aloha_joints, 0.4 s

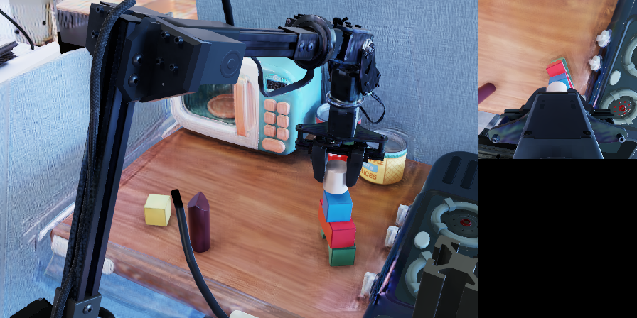R joints -12 20 -2 0 70 -26, 361 -77 124, 0 -1 -100, 25 -97 1, 28. Camera -193 -265 541, 71 41 -57, 50 -87 0
[-0.209, 0.341, -0.026, 0.002, 1.228, -0.462, 0.50]

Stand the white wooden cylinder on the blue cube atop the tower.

[-0.221, 0.333, -0.017, 0.004, 1.220, -0.467, 0.00]
